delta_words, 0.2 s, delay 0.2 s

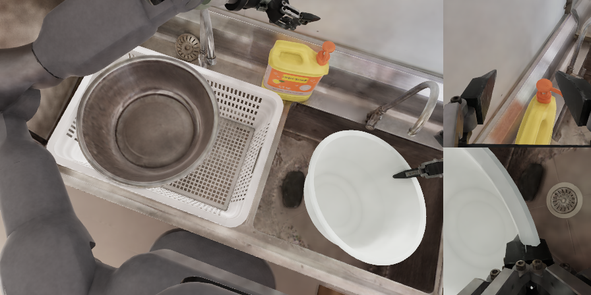R 467 748 148, -57 82 -6, 80 57 21, 4. L 199 503 448, 86 44 24, 21 12 -97, 60. Camera 1078, 3 96 28, 100 -3 0

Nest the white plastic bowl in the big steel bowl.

R left 38 up 38 near 15 tipaway 2 cw 7 tipleft 2 close 4 L right 2 down 12 away 5 tipnear 1 cw 4 tipleft 8 close 1
